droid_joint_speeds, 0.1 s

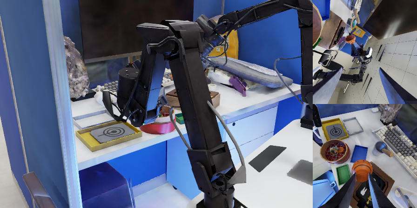R joints 18 99 79 -29 -15 -28, 428 -104 158, 49 46 -74, 76 -64 11, 31. L joints -8 111 43 84 61 -135, 381 93 185, 33 -93 14, 49 29 82, 87. Camera -255 759 450, 64 -68 -36, -73 -69 0

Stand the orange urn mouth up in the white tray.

[0.00, 0.14, 0.15, 0.05, -0.72, 0.18, 1.00, 0.00, 0.00, 0.00, 0.00, 0.00, 0.00, 0.01]
